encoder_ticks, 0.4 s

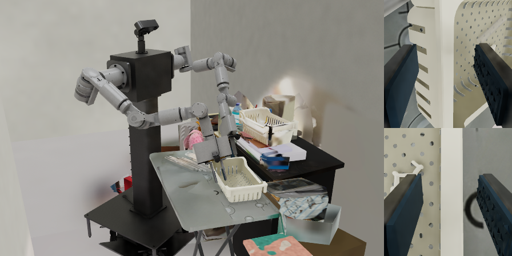R joints -32 93 59 -51 2 85 70, 653 -242 74, 45 -20 -87, -66 -73 -17, 34. L joints -17 99 64 -71 2 2 121, 594 -11 95, 52 -46 -72, 53 -48 69, 38. Camera 1381 -1537 856, -53 78 -34, 83 56 0
1678,3107,2721,1464,2076,3011,2841,34,1857,3178,2775,1236,2074,2075,3429,38

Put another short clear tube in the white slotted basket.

1678,3105,2718,1446,2078,3028,2843,35,1835,3174,2775,1214,2071,2076,3423,36
